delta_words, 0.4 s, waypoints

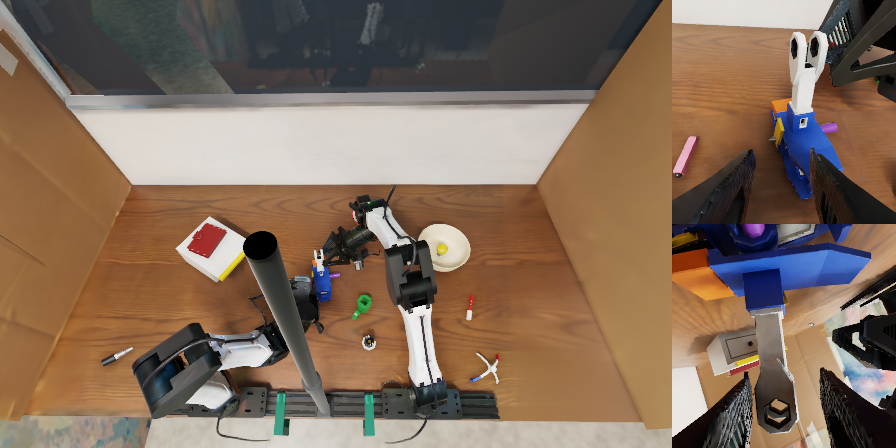R -44 893 472, -81 51 -27, 14 -29 -95, 47. L -95 910 379, 15 43 89, 99 -9 -13, 35. Camera 1017, -1 83 55, 100 1 0

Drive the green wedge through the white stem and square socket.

R right 41 up 31 away 30 tipaway 14 ccw 5 tipright 4 close 20 L left 6 up 3 away 28 cw 29 tipright 2 open 1
